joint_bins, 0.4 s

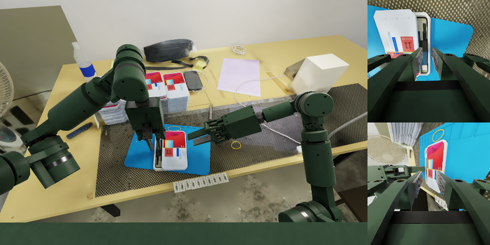R joints 132 -103 78 89 56 -100 -136, 460 -39 79, -2 87 -49, 1 -49 -87, 32. L joints -142 -104 149 -88 -45 119 99, 456 103 45, -1 -3 -100, -4 100 -3, 21. Torso joints 47. Base. Head 0 50. Camera 114 1 588, 64 0 -77, 0 -100 0

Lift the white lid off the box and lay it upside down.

121 129 141 125 140 134 115 110 130 118 125 136 139 137 132 60 128 128 128 128 128 128
